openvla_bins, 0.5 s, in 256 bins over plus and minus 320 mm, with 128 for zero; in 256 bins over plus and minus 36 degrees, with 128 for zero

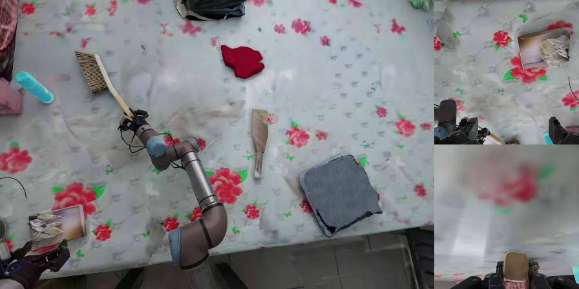R -429 -153 1202, -60 -55 58, -77 58 -26, 27. L -483 283 708, -14 -25 96, -99 0 -15, 88. Camera 1242, 14 -25 -96

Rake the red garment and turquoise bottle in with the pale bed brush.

211 100 146 125 144 199 0 128 128 128 128 128 128 255
